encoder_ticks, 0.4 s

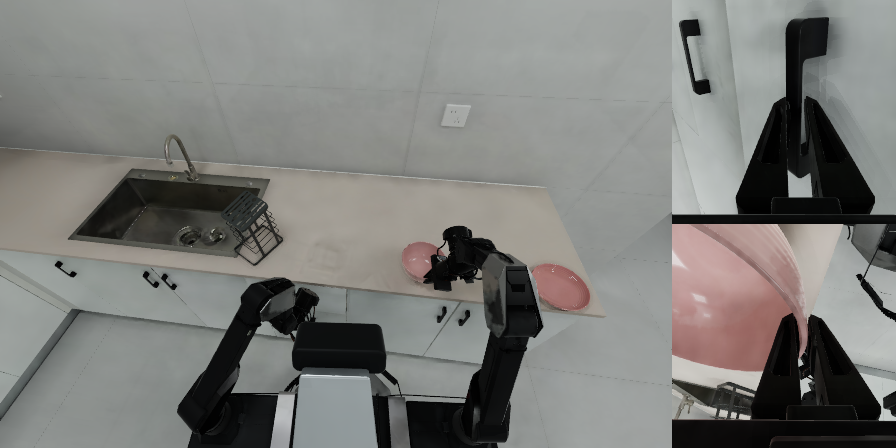R joints 5 118 -83 43 20 93, 371 -262 80, 19 36 -92, -98 2 -19, 5. L joints -37 146 -44 -46 34 -113, 379 181 -127, 67 19 -72, 74 -8 67, 9. Camera -97 -12 903, 64 4 -76, 4 -100 -2
2102,3390,1103,2539,2271,3110,5,1629,3715,1548,1522,2429,758,9

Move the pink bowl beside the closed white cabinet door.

2105,3390,1163,2482,2273,3104,0,1647,3725,1492,1552,2426,776,0
